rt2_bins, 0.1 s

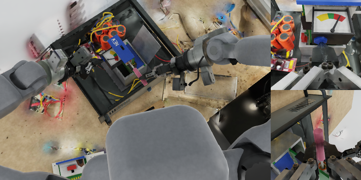R 361 -48 202, 5 80 -59, -26 58 77, 13. L 448 81 204, 33 -69 -65, -90 -43 0, 0. Camera 4 45 1293, 28 -5 -96, -19 -98 0

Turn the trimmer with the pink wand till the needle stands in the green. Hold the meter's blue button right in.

0 130 129 128 128 128 128 255 128 128 128 128 128 128 255
